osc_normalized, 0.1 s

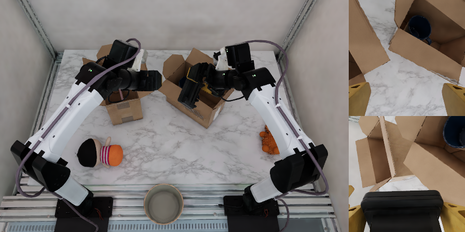R 358 -94 296, 41 67 -62, -1 -68 -74, 70. L 348 72 309, 51 -42 -74, -24 -91 35, 70. Camera -157 6 973, 49 -3 -87, -1 -100 3

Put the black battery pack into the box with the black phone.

[0.003, -0.021, 0.009, -0.011, -0.005, -0.013, 0.37, -0.062, -0.057, -0.004, -0.028, 0.005, -0.072, -0.52]
